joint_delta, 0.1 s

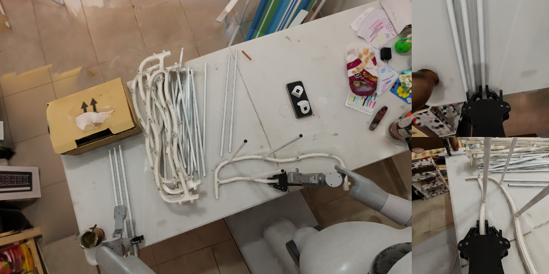R joints -21 28 -27 -103 -1 9 30, 271 -13 16, 39 75 -53, 89 -46 -1, 15. L joints -27 59 32 -43 -1 42 -63, 330 619 13, 1 0 -100, -28 -96 0, 10. Camera 366 258 1231, 17 -9 -98, -46 -89 0

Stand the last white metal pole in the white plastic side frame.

R500500500500500500500485 L584556439423424496518490
